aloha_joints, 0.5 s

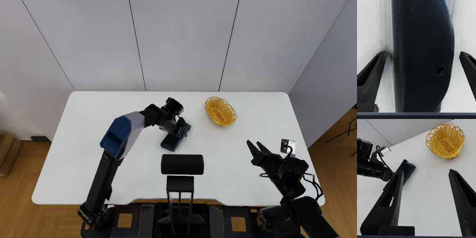R joints 15 47 -23 -11 6 33, 210 -253 226, 91 34 -22, 18 -82 -54, 54. L joints -37 131 -97 33 -7 -12, 368 27 23, 22 -33 -92, -47 -86 20, 88. Camera -160 3 916, 56 2 -83, 3 -100 0
[-0.644, 2.286, -1.692, 0.579, -0.122, -0.209, 0.91, 0.267, 0.822, -0.404, -0.188, 0.106, 0.582, 0.55]

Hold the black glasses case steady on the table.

[-0.686, 2.103, -1.610, 0.574, -0.059, -0.074, 0.50, 0.512, 1.615, -0.703, -0.410, 0.184, 1.082, 0.33]
